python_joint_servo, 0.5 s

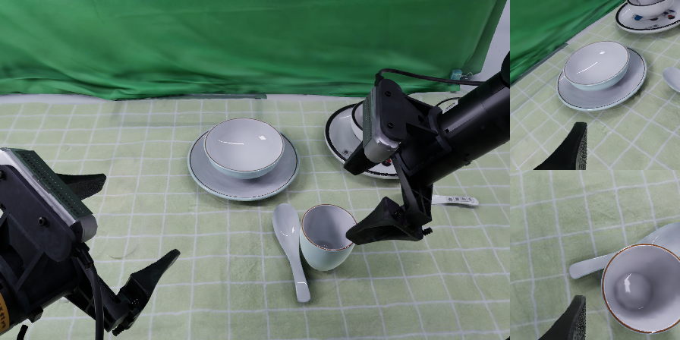R joints 12 101 -72 34 54 -87, 335 -97 134, 7 57 -82, 99 -12 0, 98. L joints -25 54 -18 45 -14 -21, 260 144 178, 77 -52 -37, -62 -73 -29, 99. Camera 16 34 508, 69 -2 -72, 0 -100 3
right.servo_j([0.203, 1.756, -1.256, 0.591, 0.948, -1.517])
right.gripper.move(0.098)
left.servo_j([-0.428, 0.949, -0.321, 0.789, -0.246, -0.366])
left.gripper.move(0.099)

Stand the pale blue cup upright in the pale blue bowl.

right.servo_j([0.244, 1.812, -1.177, 0.649, 0.822, -1.588])
